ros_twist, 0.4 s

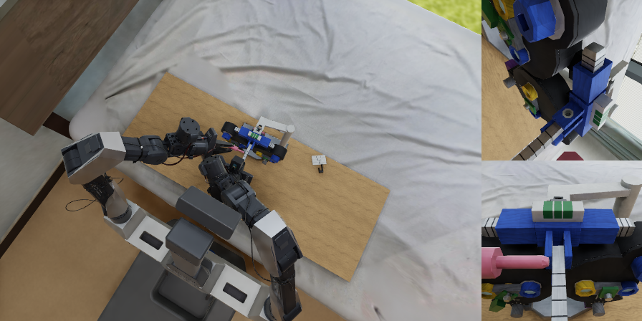R 332 16 300, 70 3 -72, 6 -100 2, 9. L 352 74 336, 53 -69 -49, 70 4 71, 13. Camera 148 -81 1229, 20 11 -97, 49 -87 0

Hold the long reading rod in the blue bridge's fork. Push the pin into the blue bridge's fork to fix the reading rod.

right_twist: {linear: {x: -0.002, y: -0.001, z: -0.009}, angular: {x: -0.02, y: -0.01, z: 0.01}}
right_gripper: {position: 0.000}
left_twist: {linear: {x: 0.000, y: 0.000, z: 0.000}, angular: {x: 0.00, y: 0.00, z: 0.00}}
left_gripper: {position: 0.000}
